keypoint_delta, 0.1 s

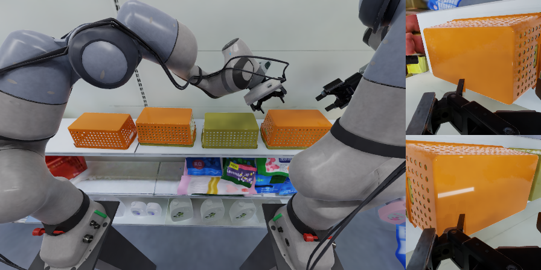R 521 427 630, -64 77 6, -77 -64 -4, 88. L 312 435 628, 64 77 0, -76 64 5, 88. Camera 643, -1 69 72, 100 1 0

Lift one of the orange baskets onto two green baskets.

R522510504500500489500500492 L518504504498501498500503498
